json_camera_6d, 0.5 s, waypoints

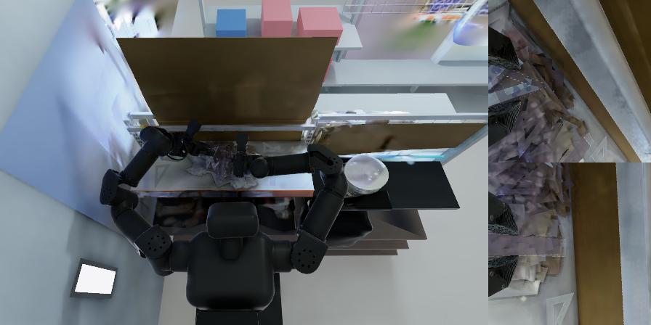R -5 -25 1265, 4 -14 99, 100 6 -3, 27. L -166 -66 1307, 53 4 85, 71 52 -47, 41. Camera 1161, 0 -48 -88
{"right": {"position": [-0.005, -0.025, 1.265], "rotation": [0.054, -0.988, -0.142, 0.998, 0.059, -0.033], "gripper": 0.027}, "left": {"position": [-0.166, -0.066, 1.307], "rotation": [0.462, -0.853, -0.244, 0.712, 0.520, -0.472], "gripper": 0.041}}

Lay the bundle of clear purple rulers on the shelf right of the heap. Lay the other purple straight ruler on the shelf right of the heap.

{"right": {"position": [-0.005, -0.033, 1.257], "rotation": [0.063, -0.985, -0.159, 0.997, 0.068, -0.027], "gripper": 0.021}, "left": {"position": [-0.168, -0.074, 1.301], "rotation": [0.456, -0.853, -0.253, 0.715, 0.520, -0.468], "gripper": 0.018}}
